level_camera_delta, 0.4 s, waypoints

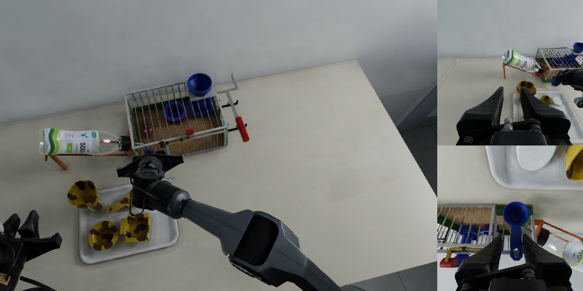R -181 768 372, -15 72 67, -97 1 -23, 34. L -379 605 159, -18 46 87, 98 2 19, 30. Camera 864, 0 88 47, 100 0 0

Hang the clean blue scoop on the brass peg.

R530451483493516519501 L500500500500500500501
